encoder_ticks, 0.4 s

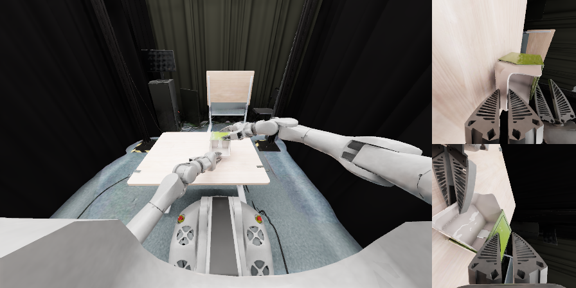R joints -26 -42 -66 -74 -24 20 21, 492 -17 154, 60 66 -46, 31 34 89, 34. L joints 82 18 24 -103 -119 -3 30, 390 -1 49, 80 -47 -38, 43 0 90, 21. Base. Camera -238 24 554, 84 0 -55, 0 -100 0
1750,1565,1296,1209,1771,2280,2292,34,2977,2256,2323,879,695,2018,2384,21,0,0,2048

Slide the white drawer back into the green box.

1751,1564,1294,1210,1771,2281,2298,36,2931,2243,2328,936,687,2032,2376,0,0,0,2048
